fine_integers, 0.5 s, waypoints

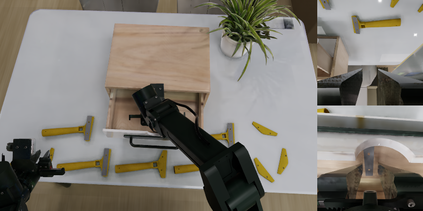R 466 -2 148, 39 2 -92, -2 100 1, 29. L 312 319 235, 74 0 -67, 1 100 1, 24. Camera 154 -14 969, 39 1 -92, 1 -100 -1
46611,-250,14750,-185,27398,180,2893,31248,31851,23472,128,23018,89,2438

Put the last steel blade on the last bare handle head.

46581,-369,14137,-171,27450,120,815,31247,31839,23475,131,23020,88,2368
